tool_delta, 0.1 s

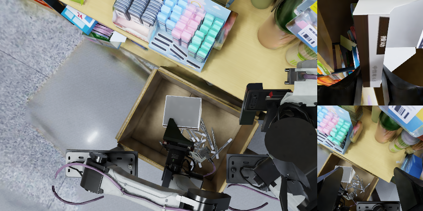R 161 557 47, 2 54 84, 100 -2 -1, 87. L -45 1043 -28, 23 28 93, 5 95 -30, 29. Camera 872, -9 100 3, 100 9 0

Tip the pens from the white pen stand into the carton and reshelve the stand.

R500500500 L502489489497500480493
